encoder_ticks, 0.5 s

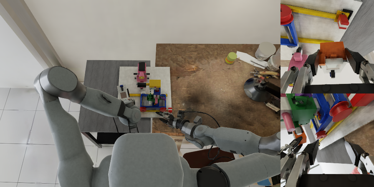R joints -157 -18 74 124 156 10 -8, 364 -85 68, 47 68 -56, -40 -40 -82, 57. L joints -52 -74 109 -123 14 38 56, 441 110 103, 57 16 -81, -26 97 1, 52. Camera -7 4 1229, 40 2 -91, 1 -100 -1
258,1846,2887,3458,3822,2158,1961,57,1452,1210,3283,653,2208,2478,2682,52

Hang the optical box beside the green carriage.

258,1846,2887,3458,3822,2158,1961,57,1502,1191,3224,592,2312,2494,2758,11
